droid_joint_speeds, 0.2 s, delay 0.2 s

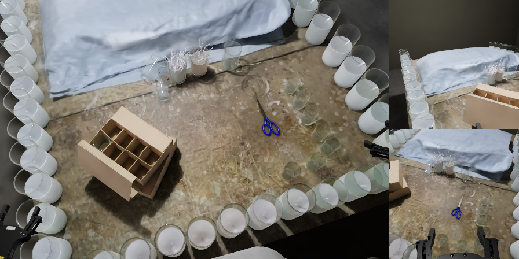R joints -63 45 105 -122 49 60 70, 262 -427 422, 75 32 -57, 38 -93 -2, 70. L joints 31 27 -56 -117 -31 30 -58, 363 427 294, 90 -36 -26, -37 -93 0, 70. Camera 119 56 1093, 38 -11 -92, -29 -96 0

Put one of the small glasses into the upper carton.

[0.08, 0.07, -0.16, 0.04, -0.03, -0.07, 0.02, 0.00, 0.00, 0.00, 0.00, 0.00, 0.00, 0.00, 0.00, 0.00]
